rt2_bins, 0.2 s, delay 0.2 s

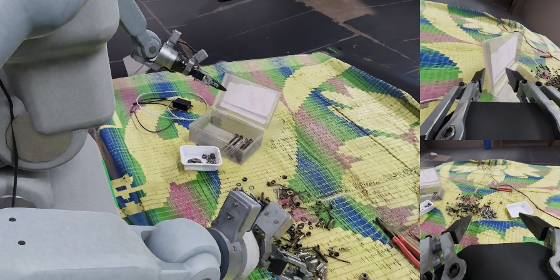R 295 -318 234, 77 24 -59, 29 -96 -2, 101. L 506 416 140, 75 -42 -50, -28 -90 34, 45. Camera -22 -692 809, 32 74 -59, 92 -40 0

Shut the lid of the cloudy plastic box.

0 128 128 128 128 128 128 0 114 118 135 150 114 111 147
